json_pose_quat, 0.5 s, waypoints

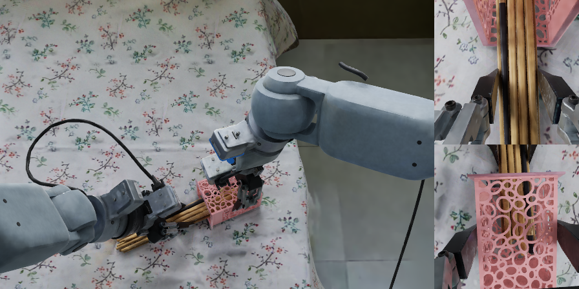R 473 -13 55, -8 28 -96, 96 29 0, 71. L 453 67 13, 18 -61 -77, -96 -28 0, 37. Camera 95 59 1132, 40 -6 -91, -14 -99 0
{"right": {"position": [0.473, -0.013, 0.055], "rotation": [0.118, -0.588, -0.795, -0.089], "gripper": 0.071}, "left": {"position": [0.453, 0.067, 0.013], "rotation": [0.202, 0.752, -0.564, 0.273], "gripper": 0.037}}

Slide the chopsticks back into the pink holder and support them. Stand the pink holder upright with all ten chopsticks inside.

{"right": {"position": [0.472, -0.012, 0.055], "rotation": [0.120, -0.588, -0.795, -0.088], "gripper": 0.030}, "left": {"position": [0.457, 0.058, 0.013], "rotation": [0.201, 0.752, -0.562, 0.278], "gripper": 0.000}}
